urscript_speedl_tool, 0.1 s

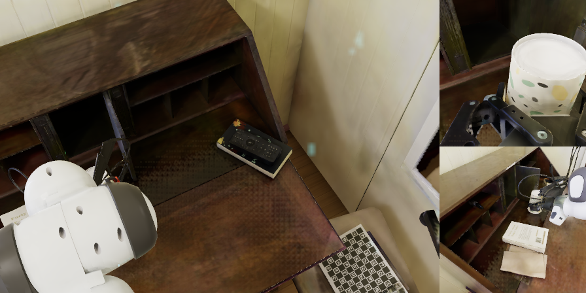R -312 1135 647, 0 41 91, 100 -1 1, 76. Camera 1198, 0 83 56, 100 0 0

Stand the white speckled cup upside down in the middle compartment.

speedl(in_tool([0.047, -0.049, 0.125, 0.13, 0.12, -0.06]), a=5)
rq_move(24)
